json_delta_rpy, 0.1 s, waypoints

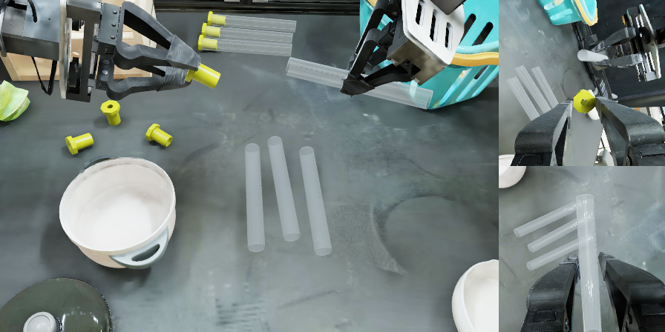R 67 -108 149, 15 48 -86, 94 -34 -3, 18. L 53 55 168, 17 -94 -30, -31 -34 89, 21. Camera -266 1 426, 62 -2 -78, 0 -100 2

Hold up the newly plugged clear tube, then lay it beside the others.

{"right": {"position": {"x": 5.3, "y": 8.4, "z": 26.5}, "rotation": {"roll": -0.6, "pitch": -0.9, "yaw": 13.3}, "grip": 0.00}, "left": {"position": {"x": 12.4, "y": -16.1, "z": 8.3}, "rotation": {"roll": -7.4, "pitch": -7.4, "yaw": 3.5}, "grip": 0.00}}
